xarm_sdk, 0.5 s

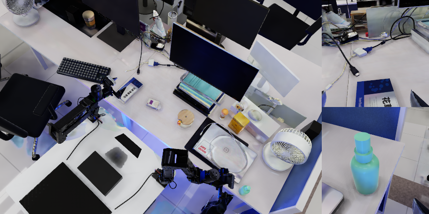R 204 -619 88, 46 -81 -36, -87 -50 1, 88. L 245 287 144, 99 -9 -12, -10 -99 -4, 88. Camera -294 -482 1535, 37 29 -88, 66 -75 3
right.set_servo_cartesian([203.9, -619.0, 88.1, 179.1, -69.1, -59.5])
right.set_gripper_position(850)
left.set_servo_cartesian([245.2, 286.6, 144.0, -160.7, -82.5, -24.7])
left.set_gripper_position(850)

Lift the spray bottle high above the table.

right.set_servo_cartesian([235.1, -662.8, 56.9, 179.6, -64.7, -59.1])
